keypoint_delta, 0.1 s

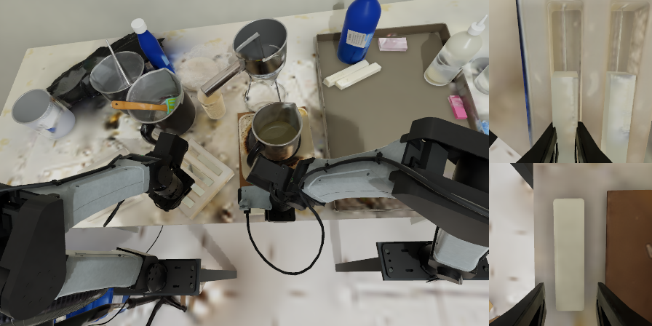R -28 702 160, -34 94 -1, -3 0 100, 42. L -276 686 203, -14 98 10, 65 1 76, 17. Camera 727, -13 92 38, 99 14 0

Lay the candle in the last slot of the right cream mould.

R501506500504500495504501504 L501497499494500491514501513
